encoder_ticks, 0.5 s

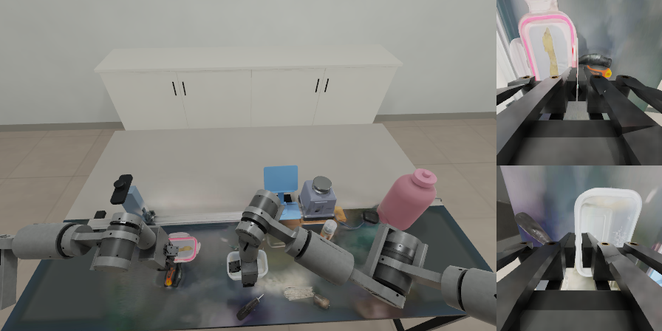R joints 137 -108 -127 -68 16 103 -32, 381 4 71, 11 2 -99, 99 8 11, 8. L joints 56 72 -23 -111 -29 98 -4, 425 257 78, 17 1 -99, -98 -5 -17, 2. Torso joints 81. Base. Camera 107 1 849, 70 0 -71, -1 -100 0
3610,817,608,1276,2226,3223,1689,8,2686,2866,1790,783,1713,3160,2000,2,81,0,0,2048

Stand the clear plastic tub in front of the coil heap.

3606,817,581,1317,2241,3178,1707,26,2700,2877,1770,786,1725,3171,2017,0,81,0,0,2048
